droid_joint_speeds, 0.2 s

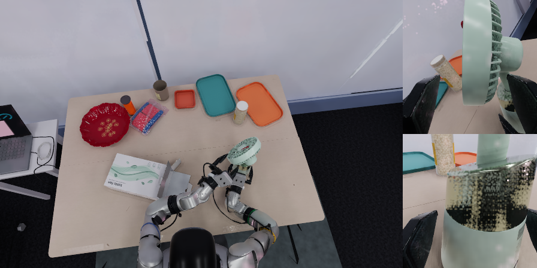R joints -40 -48 74 9 56 -35 -70, 362 -214 56, 93 -36 -6, -36 -93 5, 79. L joints -65 12 -51 -9 -27 40 20, 336 -147 204, 69 -72 -7, -66 -58 -48, 64. Camera 73 -32 1076, 41 0 -91, -4 -100 -1

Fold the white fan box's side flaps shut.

[0.01, -0.03, 0.03, -0.10, -0.05, 0.02, -0.09, 0.00, 0.24, 0.35, 0.10, -0.79, -0.22, 0.36, 0.12, 0.20]
